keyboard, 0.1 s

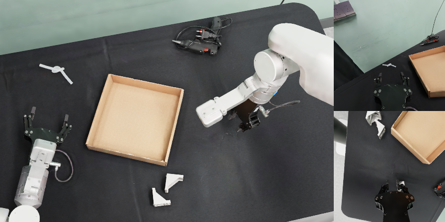R 167 898 345, -18 98 -10, -47 0 88, 28. L -281 898 354, 7 13 99, 93 34 -11, 70. Camera 976, 0 92 38, 100 0 0

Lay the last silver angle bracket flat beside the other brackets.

R> d5 r1 w7 i2 q2 l3
